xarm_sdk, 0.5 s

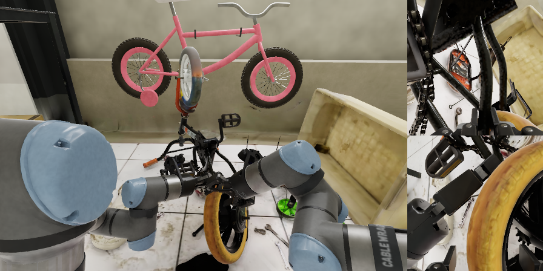R 349 -130 241, 47 49 -74, -17 -77 -61, 72. L 471 -143 209, 46 -82 -35, -43 -55 71, 17. Camera -127 -11 705, 88 -15 -45, -17 -99 0
right.set_servo_cartesian([349.2, -130.1, 241.3, -140.2, -16.1, -25.4])
right.set_gripper_position(696)
left.set_servo_cartesian([471.4, -143.2, 208.8, 115.8, -37.5, 13.1])
left.set_gripper_position(162)

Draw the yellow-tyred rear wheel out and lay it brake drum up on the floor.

right.set_servo_cartesian([356.2, -123.2, 230.6, -140.2, -16.1, -25.4])
right.set_gripper_position(697)
left.set_servo_cartesian([471.5, -143.3, 208.8, 115.8, -37.5, 13.1])
left.set_gripper_position(4)
